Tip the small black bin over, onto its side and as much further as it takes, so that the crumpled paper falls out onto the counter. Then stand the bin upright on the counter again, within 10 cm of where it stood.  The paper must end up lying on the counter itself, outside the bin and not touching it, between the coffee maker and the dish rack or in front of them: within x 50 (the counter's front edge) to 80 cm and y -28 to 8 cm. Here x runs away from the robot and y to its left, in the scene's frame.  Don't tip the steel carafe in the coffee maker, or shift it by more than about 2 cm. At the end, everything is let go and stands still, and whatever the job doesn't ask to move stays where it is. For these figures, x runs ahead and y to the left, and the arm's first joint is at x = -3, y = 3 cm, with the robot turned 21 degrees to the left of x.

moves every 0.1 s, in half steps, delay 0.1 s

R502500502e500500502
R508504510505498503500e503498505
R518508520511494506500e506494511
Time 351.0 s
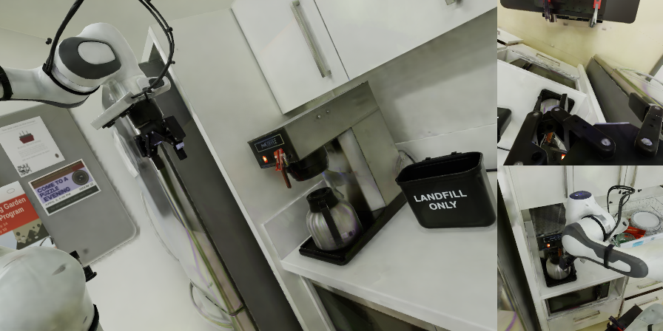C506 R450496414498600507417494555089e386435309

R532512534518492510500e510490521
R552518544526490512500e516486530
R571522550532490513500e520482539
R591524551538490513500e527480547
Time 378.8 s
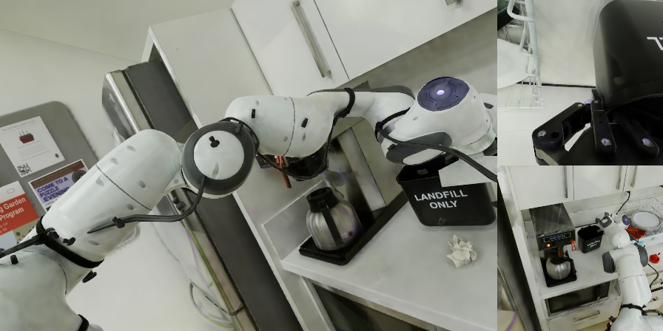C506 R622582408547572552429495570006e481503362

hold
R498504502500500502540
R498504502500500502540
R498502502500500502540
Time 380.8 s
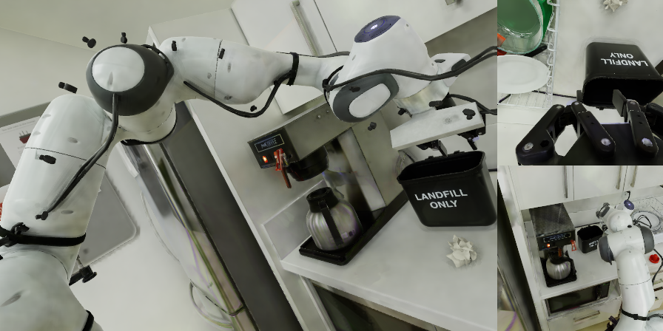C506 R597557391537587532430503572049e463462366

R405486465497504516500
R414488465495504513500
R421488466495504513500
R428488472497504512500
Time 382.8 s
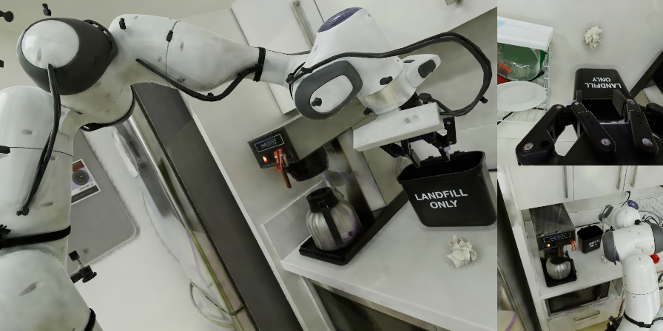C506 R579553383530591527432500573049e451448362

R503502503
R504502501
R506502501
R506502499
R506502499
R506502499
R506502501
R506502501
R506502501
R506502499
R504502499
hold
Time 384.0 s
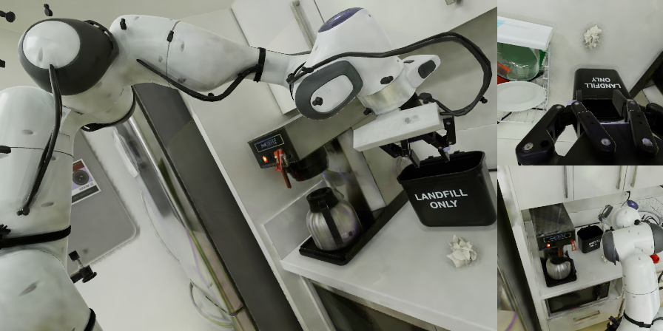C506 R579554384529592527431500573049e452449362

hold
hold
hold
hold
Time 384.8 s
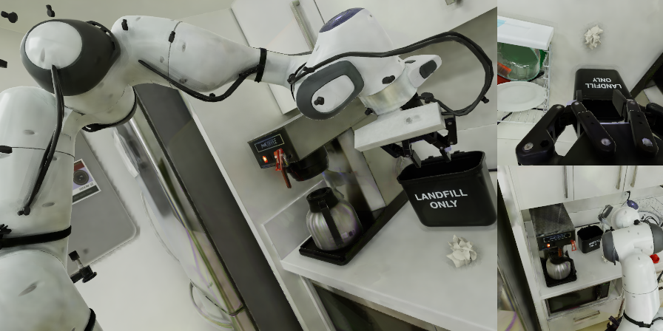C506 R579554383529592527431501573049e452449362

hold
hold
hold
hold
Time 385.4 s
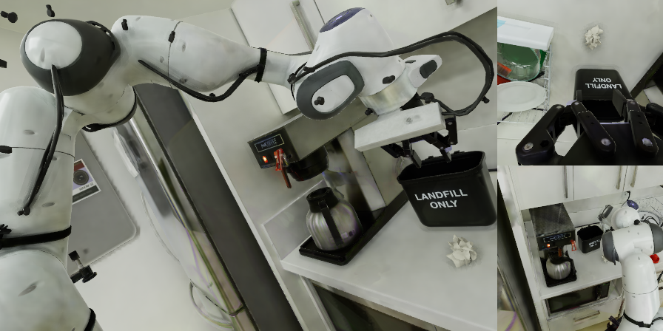C506 R579554383529592527431501573049e452449362

done
